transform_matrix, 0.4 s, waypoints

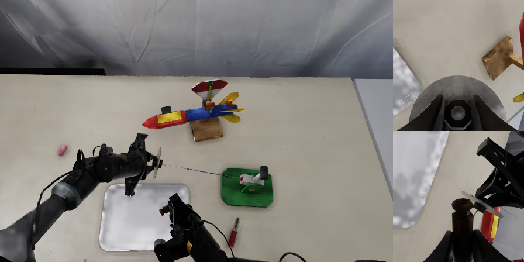R 188 13 190, 71 40 -59, 48 33 81, 17. L 326 86 144, 43 -44 -79, 80 -22 56, 23. Camera -4 -3 926, 48 -5 -88, -2 -100 4
right matrix: -0.517 0.485 0.705 0.188 0.855 0.331 0.399 0.013 -0.040 0.809 -0.586 0.190; gripper: 0.017
left matrix: 0.422 0.800 0.426 0.326 0.868 -0.221 -0.444 0.086 -0.261 0.558 -0.788 0.144; gripper: 0.023

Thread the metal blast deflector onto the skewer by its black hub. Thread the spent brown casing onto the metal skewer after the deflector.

right matrix: -0.505 0.486 0.713 0.188 0.861 0.332 0.384 0.013 -0.050 0.809 -0.586 0.190; gripper: 0.000
left matrix: 0.419 0.801 0.428 0.323 0.869 -0.216 -0.445 0.061 -0.264 0.559 -0.786 0.139; gripper: 0.000
